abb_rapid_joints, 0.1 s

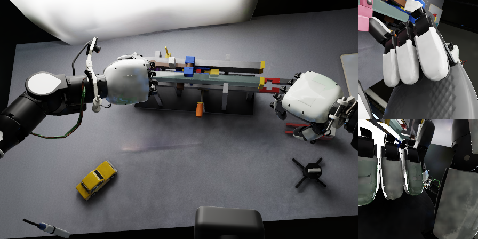R joints -27 -29 41 -61 17 -2, 344 -139 167, -45 54 -72, -73 -68 -6, 29, tips 48 101 69, 50 47 74, 23 76 8, 36 74 -7, 49 74 -22. L joints 19 -39 62 92 -46 27, 434 223 182, 13 -2 -99, 14 -99 3, 15, tips 27 -99 62, 26 -57 65, 13 -81 2, 28 -79 -10, 44 -78 -23. Camera 142 22 852, 28 12 -95, 7 -99 -11
T_ROB_R: MoveAbsJ [-27.0,-28.6,41.4,-61.4,17.0,-2.2], vmax, fine, tool0;
T_ROB_R: g_MoveTo 29.3;
T_ROB_R: Set_thumb [47.9,100.7,69.3];
T_ROB_R: Set_index [50.2,46.8,74.0];
T_ROB_R: Set_middle [23.2,75.7,8.3];
T_ROB_R: Set_ring [35.7,74.4,-7.2];
T_ROB_R: Set_little [48.9,74.5,-22.2];
T_ROB_L: MoveAbsJ [19.3,-38.8,62.3,92.4,-45.7,26.8], vmax, fine, tool0;
T_ROB_L: g_MoveTo 14.8;
T_ROB_L: Set_thumb [27.0,-98.7,62.0];
T_ROB_L: Set_index [26.0,-57.1,64.9];
T_ROB_L: Set_middle [12.8,-80.7,2.5];
T_ROB_L: Set_ring [28.3,-79.3,-10.3];
T_ROB_L: Set_little [44.1,-78.0,-23.0];

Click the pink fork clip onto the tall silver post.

T_ROB_R: g_MoveTo 35.1;
T_ROB_R: Set_thumb [47.8,100.4,69.2];
T_ROB_R: Set_index [50.2,47.3,73.8];
T_ROB_L: MoveAbsJ [19.6,-40.0,64.1,91.4,-46.7,27.9], vmax, fine, tool0;
T_ROB_L: g_MoveTo 0.0;
T_ROB_L: Set_thumb [27.1,-98.8,62.0];
T_ROB_L: Set_index [26.0,-56.3,65.1];
T_ROB_L: Set_ring [28.4,-79.3,-10.2];
